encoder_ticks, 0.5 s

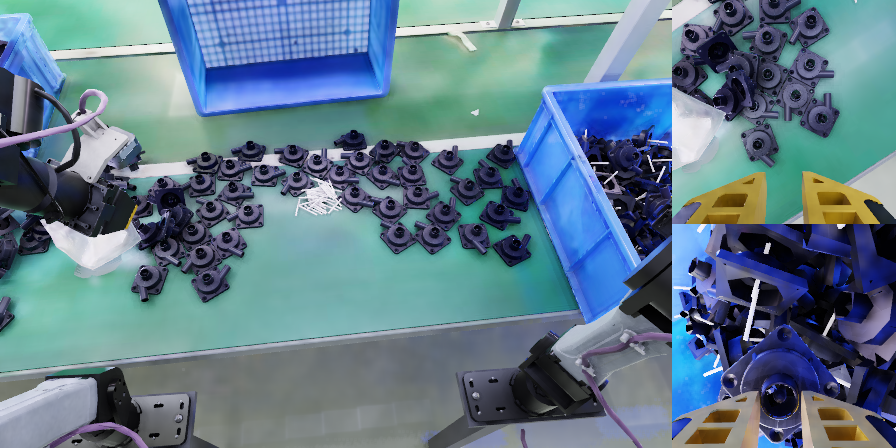R joints -56 85 50 -16 -16 90, 251 -594 122, 57 -34 -75, -44 65 -62, 17. L joints -1 64 70 -72 13 26, 234 269 240, 39 -23 -89, -50 -86 0, 14. Camera -126 -2 719, 55 -4 -84, -7 -100 0
1416,3013,2613,1861,1867,3075,17,2033,2772,2839,1229,2192,2345,14

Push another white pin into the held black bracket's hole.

1436,3049,2628,1838,1898,3062,0,2033,2772,2839,1229,2192,2345,14
